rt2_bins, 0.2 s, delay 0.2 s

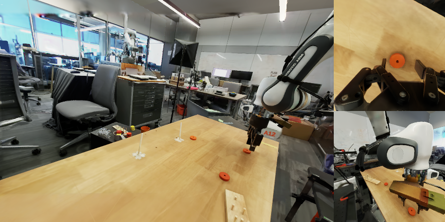R 441 -151 39, -2 -1 -100, -41 91 0, 60. Camera 363 607 359, 63 -71 -30, -71 -69 13

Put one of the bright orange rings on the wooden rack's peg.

0 125 129 128 128 128 128 73
